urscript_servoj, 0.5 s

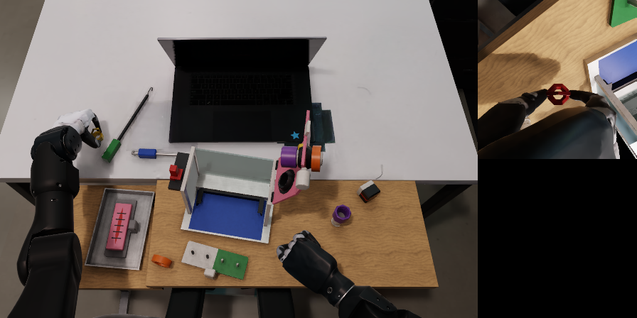R joints -27 -46 59 -26 -90 4 16, 364 -115 44, 55 10 -83, 37 86 35, 24, tips 10 93 162, 10 140 177, -5 101 117, -19 108 113, -38 117 110. L joints -55 25 15 56 73 1 -37, 612 375 30, 5 -26 -96, 97 24 -2, 24, tips 11 104 158, 11 154 161, 26 112 111, 34 109 111, 57 108 108. Camera 133 -19 880, 47 4 -88, 9 -100 0
servoj([-0.4643, -0.7945, 1.0225, -0.4468, -1.5624, 0.0657, 0.2759]) # right
rq_move(161) # right
set_thumb([0.010, 0.093, 0.162]) # right
set_index([0.010, 0.140, 0.177]) # right
set_middle([-0.005, 0.101, 0.117]) # right
set_ring([-0.019, 0.108, 0.113]) # right
set_little([-0.038, 0.117, 0.110]) # right
servoj([-0.9573, 0.4359, 0.2693, 0.9757, 1.2775, 0.0128, -0.6525]) # left
rq_move(159) # left
set_thumb([0.011, 0.104, 0.158]) # left
set_index([0.011, 0.154, 0.161]) # left
set_middle([0.026, 0.112, 0.111]) # left
set_ring([0.034, 0.109, 0.111]) # left
set_little([0.057, 0.108, 0.108]) # left

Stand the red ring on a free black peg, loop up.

servoj([-0.5332, -0.6571, 0.9747, -0.4451, -1.2979, 0.0237, 0.4059]) # right
rq_move(255) # right
rq_move(255) # left
set_thumb([0.010, 0.103, 0.158]) # left
